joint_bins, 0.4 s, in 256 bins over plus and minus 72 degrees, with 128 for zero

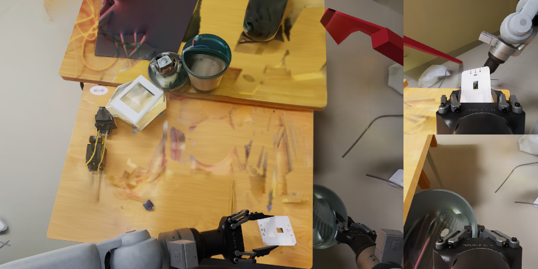R joints -62 20 -25 101 85 -4 28, 386 -377 -85, 57 0 -82, -9 -99 -6, 10. L joints 19 -51 66 -102 -35 -3 5, 337 -163 78, 17 -92 -34, -98 -12 -15, 61. Camera 299 0 850, 32 -2 -95, 0 -100 2

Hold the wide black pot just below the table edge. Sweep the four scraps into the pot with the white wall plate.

128 128 128 128 128 128 128 0 128 128 128 128 128 128 128 102
